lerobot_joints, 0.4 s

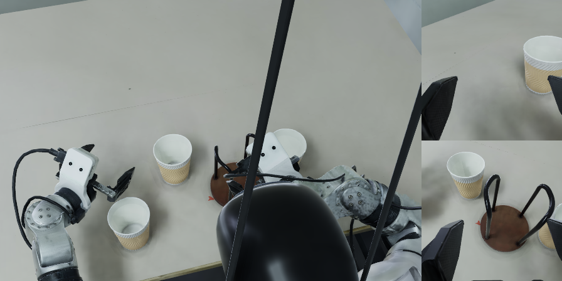R joints -46 -44 21 -39 112 54 -75, 292 -59 148, 79 27 -55, 37 -92 8, 74. L joints -35 41 5 19 -19 16 -51, 398 163 114, 72 -65 -24, -69 -72 -11, 82. Camera -148 120 879, 57 -15 -81, -25 -97 0
{"right_j1.pos": -45.7, "right_j2.pos": -44.4, "right_j3.pos": 20.6, "right_j4.pos": -38.9, "right_j5.pos": 111.7, "right_j6.pos": 53.9, "right_j7.pos": -75.4, "right_grip.pos": 90, "left_j1.pos": -35.5, "left_j2.pos": 40.5, "left_j3.pos": 4.7, "left_j4.pos": 19.3, "left_j5.pos": -18.5, "left_j6.pos": 15.7, "left_j7.pos": -51.5, "left_grip.pos": 100}

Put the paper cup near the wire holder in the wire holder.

{"right_j1.pos": -35.3, "right_j2.pos": -66.7, "right_j3.pos": 3.9, "right_j4.pos": -31.5, "right_j5.pos": 94.7, "right_j6.pos": 61.0, "right_j7.pos": -14.3, "right_grip.pos": 100, "left_j1.pos": -35.5, "left_j2.pos": 40.5, "left_j3.pos": 4.7, "left_j4.pos": 19.3, "left_j5.pos": -18.5, "left_j6.pos": 15.7, "left_j7.pos": -51.5, "left_grip.pos": 100}
